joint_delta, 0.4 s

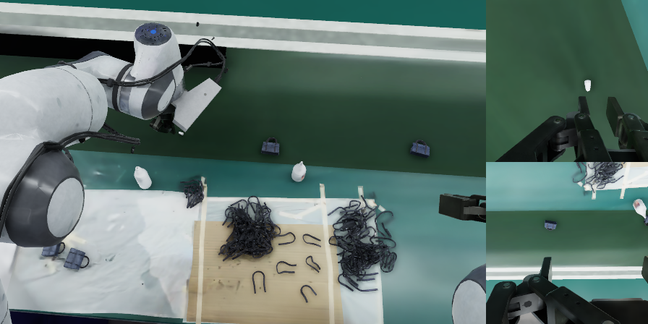R joints -4 -62 -7 -160 -3 126 -9, 350 -359 401, 47 0 -88, 0 100 0, 88. L joints -3 39 -8 -100 10 138 -79, 652 192 42, 1 2 -100, -87 49 0, 24. Camera 95 -28 1019, 43 3 -90, 8 -100 0

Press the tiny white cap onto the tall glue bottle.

L498500501504478492510499
